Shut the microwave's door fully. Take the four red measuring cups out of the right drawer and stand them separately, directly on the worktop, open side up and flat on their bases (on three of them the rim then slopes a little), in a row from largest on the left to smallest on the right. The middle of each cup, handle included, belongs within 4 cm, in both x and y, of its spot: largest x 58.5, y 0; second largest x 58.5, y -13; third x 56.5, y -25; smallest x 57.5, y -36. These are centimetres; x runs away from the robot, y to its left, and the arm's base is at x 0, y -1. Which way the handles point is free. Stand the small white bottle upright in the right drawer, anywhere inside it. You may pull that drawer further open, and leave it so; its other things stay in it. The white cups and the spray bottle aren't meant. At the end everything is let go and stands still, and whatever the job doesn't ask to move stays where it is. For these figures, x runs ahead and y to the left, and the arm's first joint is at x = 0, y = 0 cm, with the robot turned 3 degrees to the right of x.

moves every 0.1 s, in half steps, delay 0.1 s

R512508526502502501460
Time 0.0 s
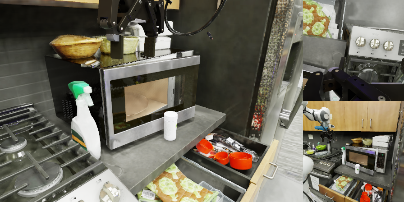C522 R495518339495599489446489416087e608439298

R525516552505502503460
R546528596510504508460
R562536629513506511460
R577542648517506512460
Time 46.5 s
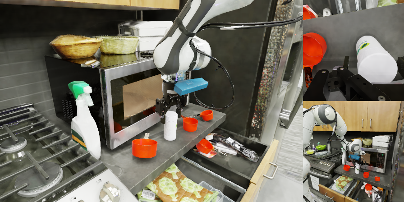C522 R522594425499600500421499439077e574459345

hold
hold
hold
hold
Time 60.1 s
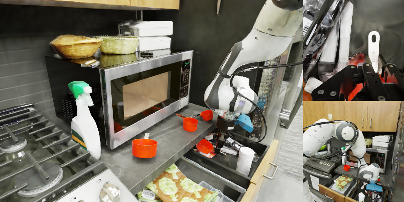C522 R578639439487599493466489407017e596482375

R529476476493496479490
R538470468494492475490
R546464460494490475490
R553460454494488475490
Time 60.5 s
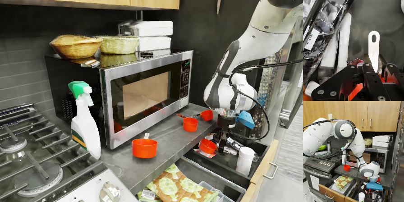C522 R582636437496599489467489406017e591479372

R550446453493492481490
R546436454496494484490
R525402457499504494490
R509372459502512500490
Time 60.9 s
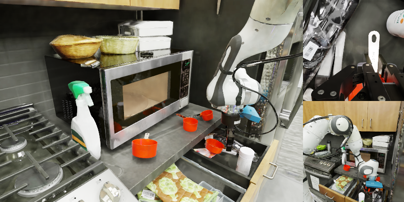C522 R588630432505599487469489405017e589473367

R486344458503518505490
R473328455506520507490
R452328454506522509490
R437334451506522509490
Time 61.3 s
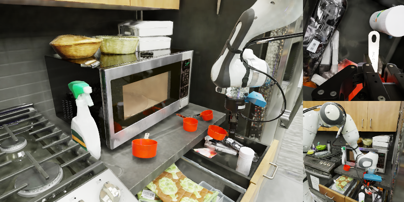C522 R586610429502599488461489408017e592460355

R409360456506522509490
R390384461506524509490
R365434471506524509490
R349476481506524509490
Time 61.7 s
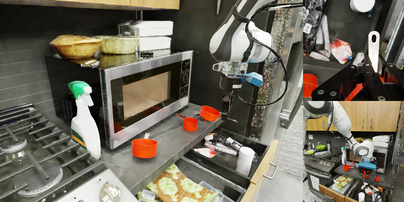C522 R572588424495599491452490413016e594449340

R341518491506524509490
R342546503507526511490
R352562519509526510490
R363574531508524508490
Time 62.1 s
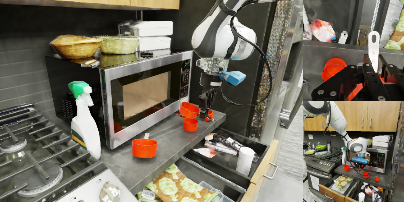C522 R549586419490599493443489419016e590448337

R385580536508518506490
R400584536505512505490
R424582535505508503490
R442578534504506501490
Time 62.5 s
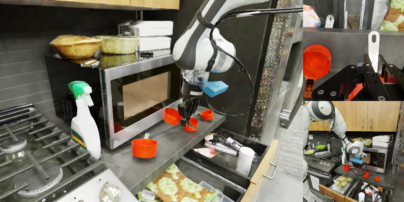C522 R533594419487599496437488423016e583453342

R460568532504504501490
R472558529505504503490
R480550527505504503490
R483544525505502503490
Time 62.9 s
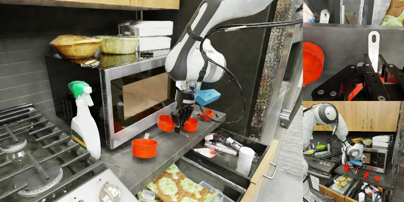C522 R529602421487599495436488424016e578458347

R485534522505502503490
R485526522505502505490
R485520522505502505490
R485516522505502505490
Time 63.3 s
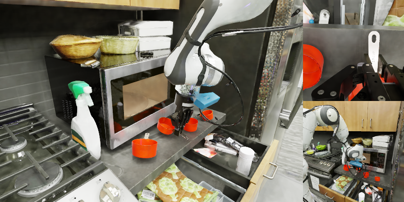C522 R529605421488599496436489424016e577460349

R486516520505500503490
R486516520
R490516517
R493514514
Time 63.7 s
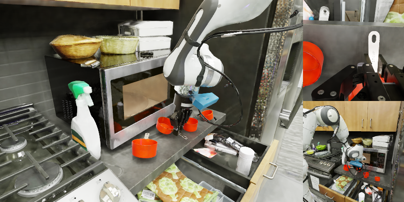C522 R528606422487599497436489424016e576461349

R498508509
R499502504
hold
hold
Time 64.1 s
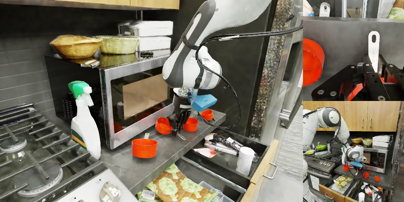C522 R527607424486599498435489424016e576462351

R501498496
R501498498
R501498498
R501498498
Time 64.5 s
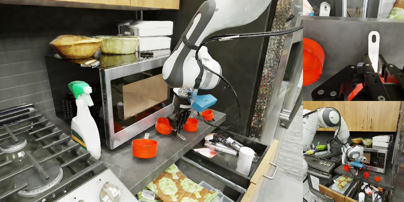C522 R527607424486599498436489424016e576462351

R501498498
R501498498
R501498498
R501498498
R501498498
R501498498
R501498498
R501498498
R501498498
R501498498500500500540
R501498498500500500540
R501498498500500500540
R503498497500500500540
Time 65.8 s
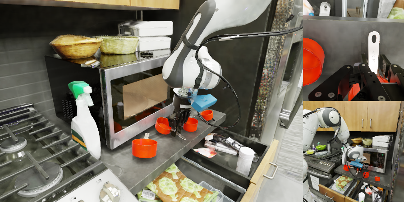C522 R527607424486599498436489424030e576462351

R505478497500500500540
R508458498500500500540
R516418496500500500534
R527386491498500500525
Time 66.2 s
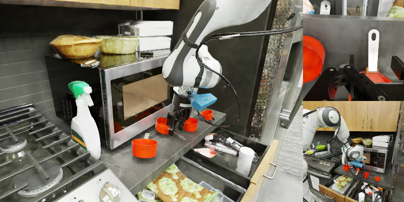C522 R527605425486599499436489424067e577461350

R540374480498500499516
R552374469497500497507
R559396461
R561418456
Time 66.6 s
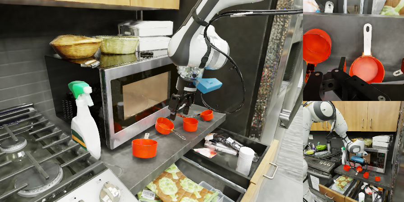C522 R530589424483599498436488424087e583453342

R554444460499500494500
R547462464499500494500
R535478475499500494500
R527488483498500492500
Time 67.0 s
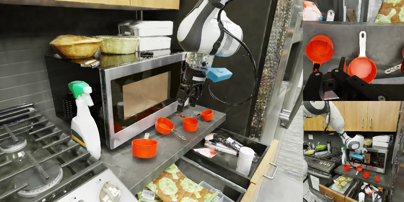C522 R535579420483598498436487424087e589447334

R522496490500500492500
R519498495500500492500
R518500498501502494500
R516498498499502494500
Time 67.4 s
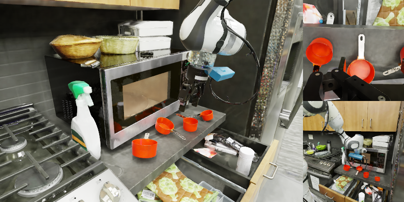C522 R536579418483599498437488423087e590446332

R512498499
R508496498
R504496499
hold
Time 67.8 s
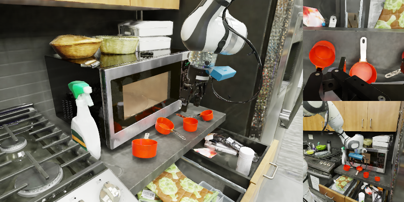C522 R538579418486599498436489424087e590446332

hold
hold
hold
hold
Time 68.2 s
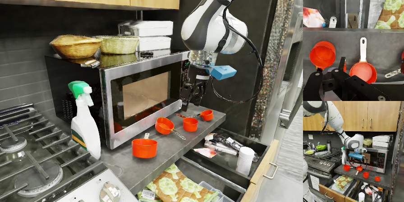C522 R538578418486599497436489424087e591446332

hold
hold
hold
hold
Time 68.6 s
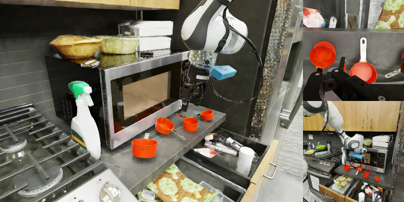C522 R538578418486599497436489424087e591446332

hold
hold
hold
hold
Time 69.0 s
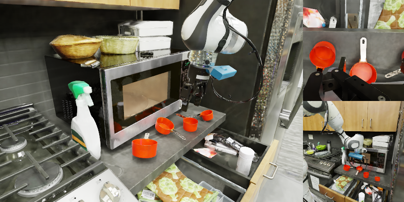C522 R538578418486599497436489424087e591446332

hold
hold
hold
hold
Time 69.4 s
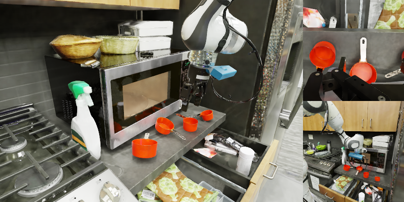C522 R538578418486599497436489424087e591446332

done
